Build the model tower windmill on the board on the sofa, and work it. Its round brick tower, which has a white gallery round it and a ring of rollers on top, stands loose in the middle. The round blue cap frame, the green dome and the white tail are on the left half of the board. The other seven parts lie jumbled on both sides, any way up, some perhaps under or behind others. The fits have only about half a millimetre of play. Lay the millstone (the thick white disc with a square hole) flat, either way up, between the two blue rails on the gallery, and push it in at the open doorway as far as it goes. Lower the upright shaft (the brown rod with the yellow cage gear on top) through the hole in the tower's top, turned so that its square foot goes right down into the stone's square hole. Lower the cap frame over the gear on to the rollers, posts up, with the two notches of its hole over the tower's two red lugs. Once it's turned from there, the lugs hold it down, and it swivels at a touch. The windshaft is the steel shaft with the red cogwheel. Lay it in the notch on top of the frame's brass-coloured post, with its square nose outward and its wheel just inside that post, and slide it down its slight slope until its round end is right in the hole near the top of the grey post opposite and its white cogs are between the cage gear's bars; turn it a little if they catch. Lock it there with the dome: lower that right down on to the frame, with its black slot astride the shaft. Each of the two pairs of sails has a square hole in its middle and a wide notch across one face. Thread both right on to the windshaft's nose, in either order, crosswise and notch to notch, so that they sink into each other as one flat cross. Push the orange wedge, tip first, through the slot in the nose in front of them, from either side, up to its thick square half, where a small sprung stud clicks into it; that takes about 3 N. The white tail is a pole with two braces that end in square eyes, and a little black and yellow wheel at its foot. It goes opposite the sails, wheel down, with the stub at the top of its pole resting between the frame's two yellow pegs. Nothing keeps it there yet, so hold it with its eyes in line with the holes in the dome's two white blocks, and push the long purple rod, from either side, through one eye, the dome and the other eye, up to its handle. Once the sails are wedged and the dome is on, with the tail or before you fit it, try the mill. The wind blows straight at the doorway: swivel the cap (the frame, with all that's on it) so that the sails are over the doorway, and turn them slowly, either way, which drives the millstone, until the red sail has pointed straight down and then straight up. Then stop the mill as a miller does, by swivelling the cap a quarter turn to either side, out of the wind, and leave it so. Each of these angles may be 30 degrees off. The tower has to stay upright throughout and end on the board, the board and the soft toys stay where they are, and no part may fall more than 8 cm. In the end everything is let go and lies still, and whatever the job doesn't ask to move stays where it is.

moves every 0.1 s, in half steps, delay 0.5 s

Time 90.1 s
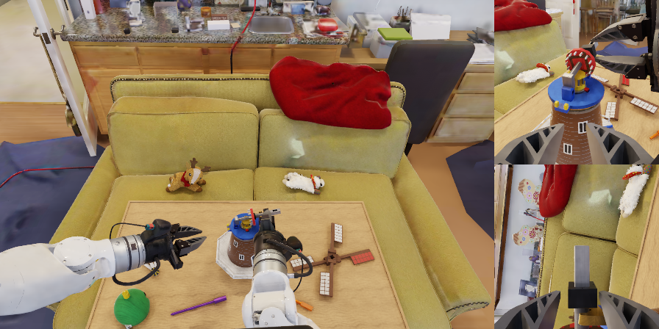C543 R515682394505522597517596477034e571687270 L473682377581534548551500414017e389603286

R501494486
R500494484e493502479
R498494485e492502477
R501498490
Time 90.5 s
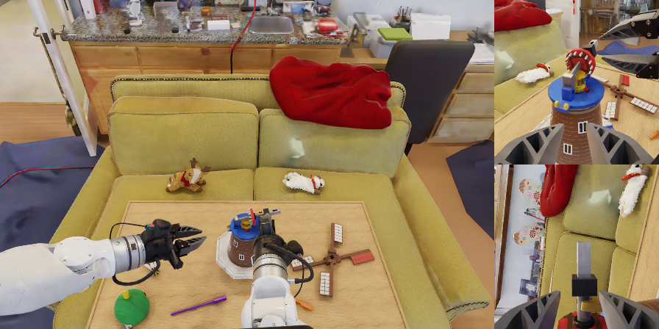C543 R515680389505522597517596477034e569688266 L473682377581534548551500414017e389603286

R503500498
hold
hold
hold
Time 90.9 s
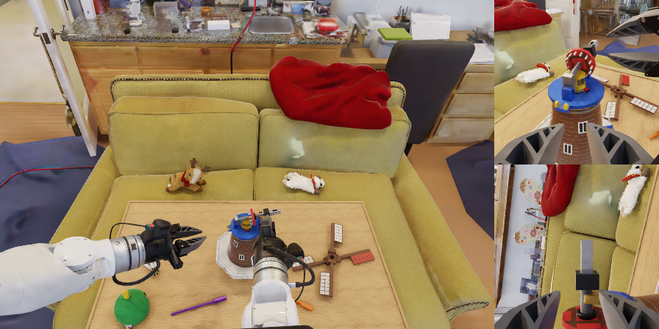C543 R515679386504522597518596477034e569688263 L473682377581534548551500414017e389603286

R506498499506490490500 L474512487492488507500
R511496496511480478500 L450524475483476511500
R514498497506486483500 L466510480490482506500
R511498496507486484500 L467504482490482506505
R509494495511478478500 L450516475483474511505
R514500497506486483500 L467506482490482506500e478534432
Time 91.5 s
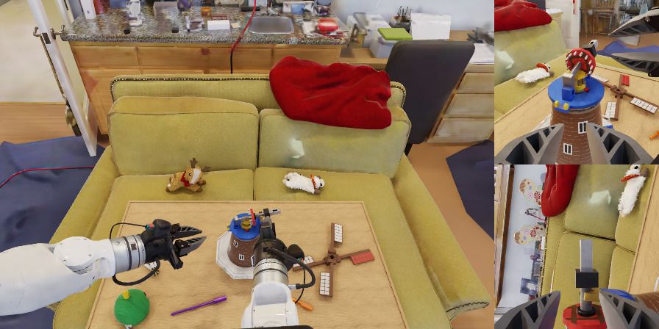C543 R515678386503521598519596478034e570688262 L472683376580535549552500415017e388603285

R514496497507486484500 L472500486493482504500e482556426
R509494495509478479500 L457512480486476508500
R512498498507486484500 L476500486492484502500
R507498501503496494500 L491484500501494502500
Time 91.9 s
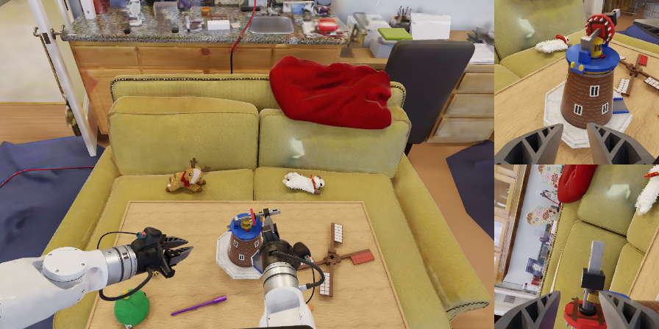C543 R516678385493515599533593488034e581684261 L462688371568548556565495424020e384604274

R505500497505490488500 L471506489492486507506
R510498494509480479500 L451522474483474511506e516426505
R512498498507486484500 L465516478490484510500
R512498498506486483500 L467514477489484509500
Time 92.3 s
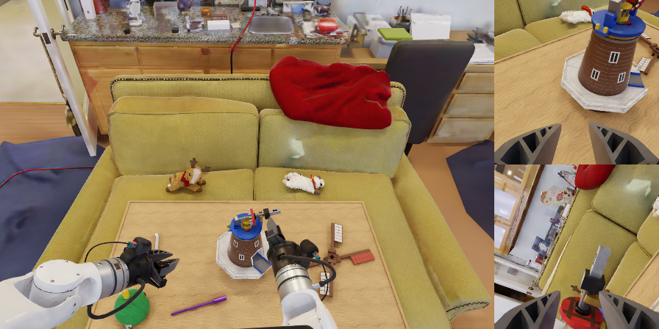C543 R518677384482511598546589498034e593678260 L454692367557557559576492435021e381609261

R508498493508478477500 L450522473483474510500
R512496498507486484500e532468496 L465516478487484510500
R512498498507486484500e528468496 L468514479489484509506
R511500496509480479500 L450522473483474511506
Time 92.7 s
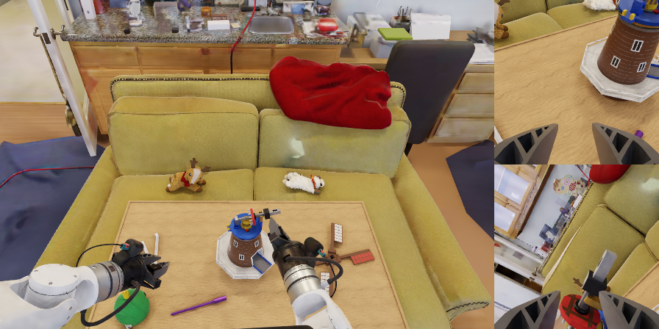C543 R519677384475509596553585506034e599673260 L448694365548563562583492445026e383601261

R516500500506486483500 L467516477488484507500
R512500498506486483500 L468514479488484507500e511478508
R510498494511478478500 L450522473483474511500e511476512
R513498499508486482500 L467518477487484510500
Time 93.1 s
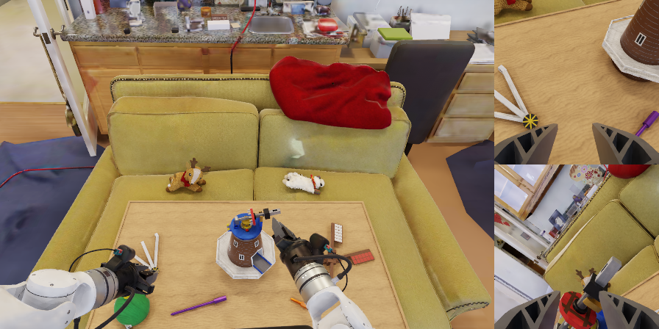C543 R520676383464508593562577518034e607664260 L439698360534572561590493458028e385593261

R514502501506488483500 L474518478488486507506
R507500496506484483500 L462520477486480508506
R513498499507486484500 L465518478487482510500
R512498498510482481500 L485508490493492504500
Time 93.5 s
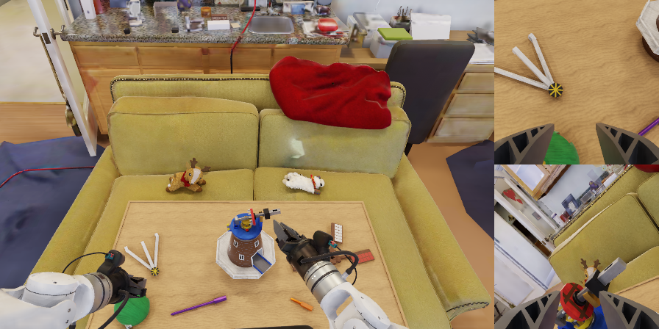C543 R521675381453508588568567531034e613656261 L430702355520579558596495474032e387589261

R513500495511476475500 L503502496
R517496497512476473500
R518494499512476473500
R518494499512476473500
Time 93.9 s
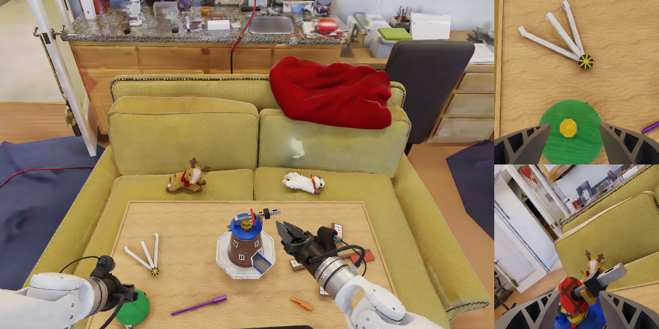C543 R523675381444509583571556542034e618648263 L422706351507586551599500487038e387588262

R518494499514476472500
R518494499514476472500
R516494500513476474500
R517492502513476474500
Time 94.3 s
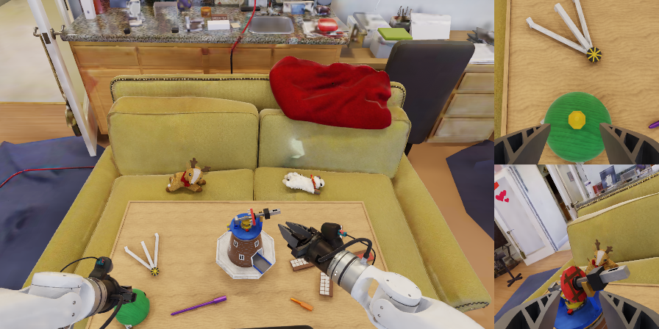C543 R525675379433514573571541557034e621638265 L421706350505587550599501489038e387588263

R517490502513476474500
R511490503508486486500
R511490503510486485500
R511498496511480478500
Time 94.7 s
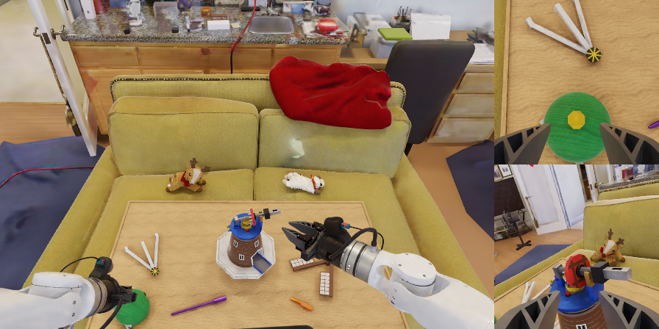C543 R527675378425521563566524571034e623632267 L421706350505587550599500489038e387588263

R511494503507488484500
R503494505
hold
hold
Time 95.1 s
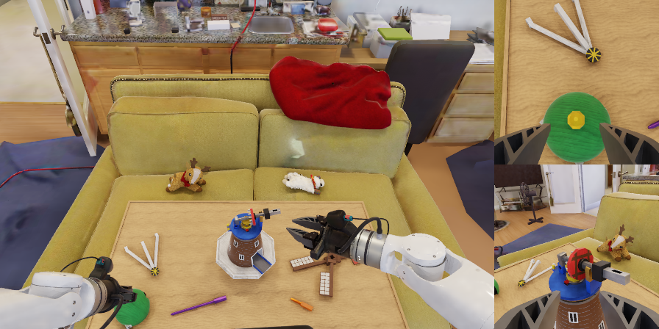C543 R530674377419529551555507583034e623632269 L421706350505587550599500489038e387588263

hold
hold
hold
hold
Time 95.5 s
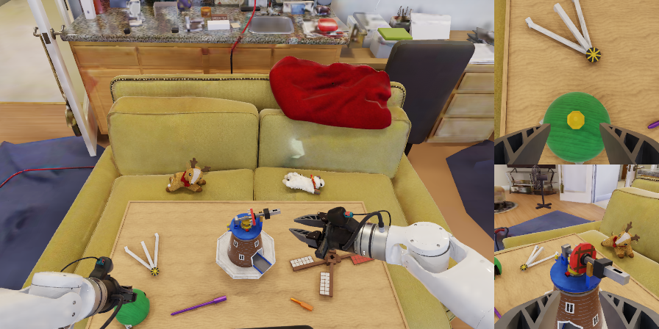C543 R532673377419534547550499587034e622633270 L421706350505587550599500489038e387588263

L499516507
L501530513
L499534514
L499528510
L497518506
L497514506
L496514509
L498516508
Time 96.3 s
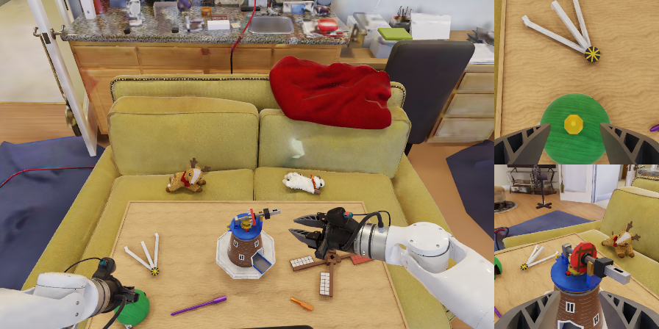C543 R531673377419534547550500587034e622633270 L421709351505587550599500489038e386592264

L497516506e498512508
L497514506e498510508
L495512507
L496508505503500501462
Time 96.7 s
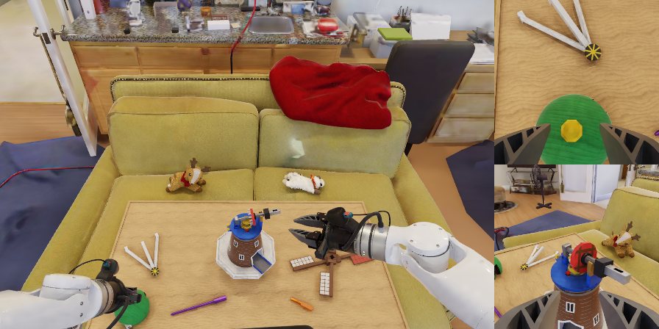C543 R531673377419534547550500587034e622633270 L422713353506587550599500489038e384598265

L494504501501500502462
L496502500500500500476
L498500501500500500485
L498500501500500500485
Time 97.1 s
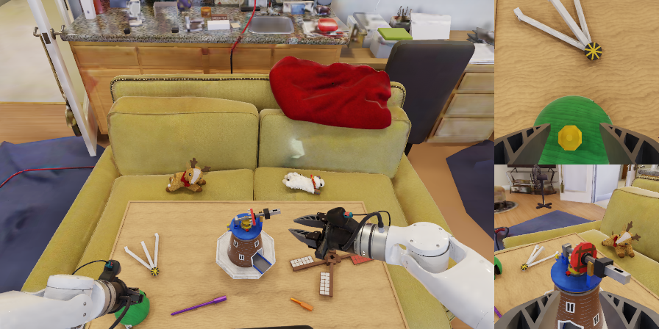C543 R531673377419534547550500587034e622633270 L422716354506587549599500489038e383601267

L498500501500500500485
hold
hold
hold
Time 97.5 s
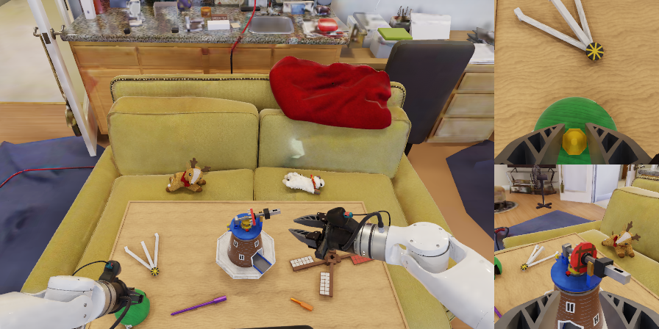C543 R531673377419534547550500587034e622633270 L422717354506586550599500489016e383601266

hold
L505452504
L511404508500502500490
L535376531505508502490
L548382537505512502490
L566390541504514500490e526446510
L570394543505514502490e531446522
L577404544504516503490
L579414543501514502490
L583420550503516501490
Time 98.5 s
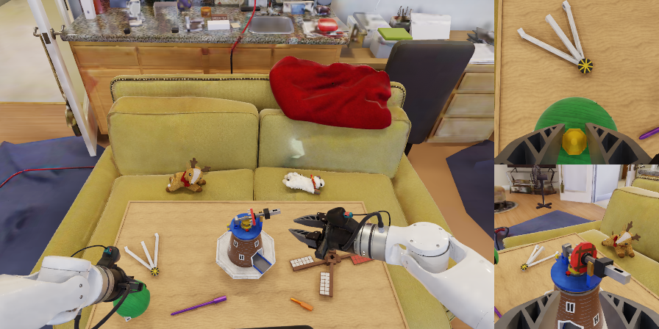C543 R531673377419534547550500587034e622633270 L426701355507587548599500487016e386591265

L588426552503518501490
L592434550503518501490
L594434550503518501490
L594436550501516502490
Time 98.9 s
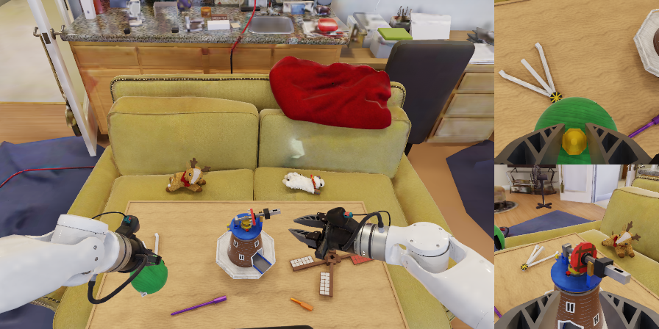C543 R531673377419534547549500587034e622633270 L440682363512587548597499478016e392581269

L594436553501516502490
L583446546503516501490e544490546
L569458537502512499490e533498539
L561466532500510500490
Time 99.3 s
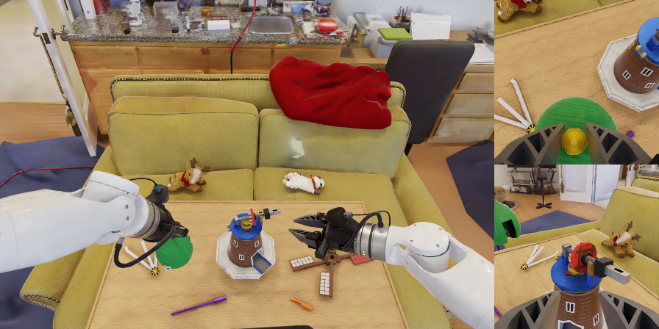C543 R531673377419534547549500587034e622633270 L457667372517587547594500466016e402571278

L545476523500508500490
L548484524502508499490
L558490530500510500490
L567488534500512500490
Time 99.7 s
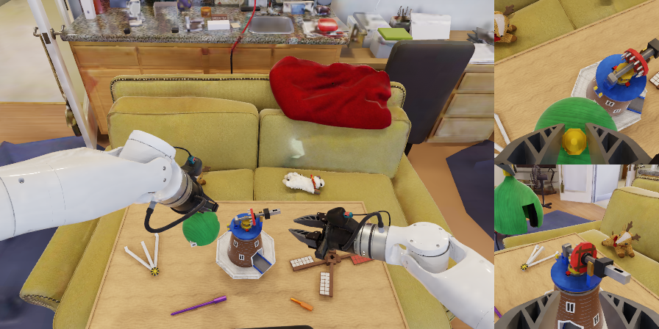C543 R531673377419534547549500587034e622633270 L474656381521587545590500457016e413566287

L549490526502508499490
L539498522502506499490
L538502520500506500490
L537504516500508500490
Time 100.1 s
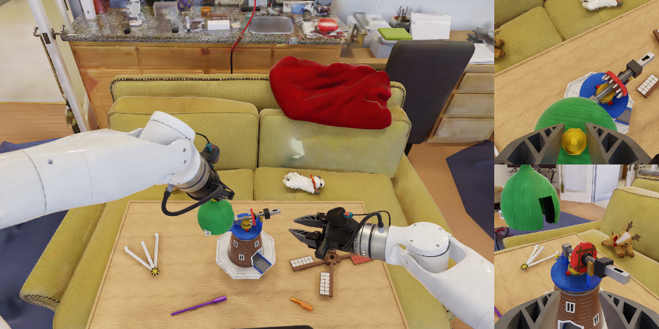C543 R531673377419534547549500587034e622633270 L484652386524587543587500451016e420566293

L530504513500506500490
L525504511e524498510
L522502511502504499490e524496507
L515500510
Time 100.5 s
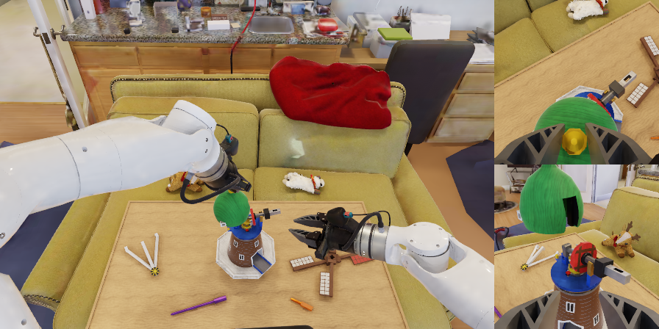C543 R531673377419534547549500587034e622633270 L492651390526587543585500447016e426566298

L510498510
L515498510500502500490
L517500509
L513500507
